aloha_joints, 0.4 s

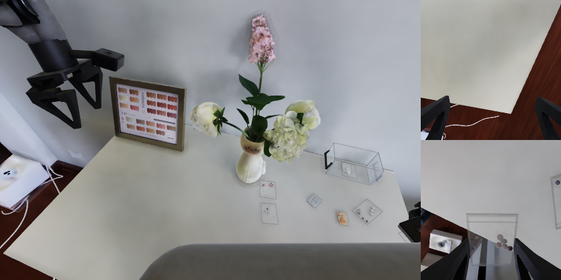R joints -73 91 -108 -98 -15 -10 -36, 242 -438 57, -1 0 -100, 98 21 -1, 44. L joints -109 66 -100 -88 28 9 -87, 399 312 313, -21 -15 -97, -98 -2 22, 86. Torso joints 589. Base. Camera 65 61 574, 70 0 -72, 0 -100 0
[-1.894, 1.151, -1.740, -1.534, 0.494, 0.152, -1.524, 0.95, -1.266, 1.583, -1.881, -1.706, -0.254, -0.175, -0.628, 0.49, 0.589, 0.000, 0.000, 0.000]

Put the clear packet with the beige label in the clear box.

[-1.894, 1.151, -1.740, -1.534, 0.494, 0.152, -1.524, 0.96, -1.306, 1.440, -1.748, -1.565, -0.419, -0.439, -0.678, 0.35, 0.589, 0.000, 0.000, 0.000]
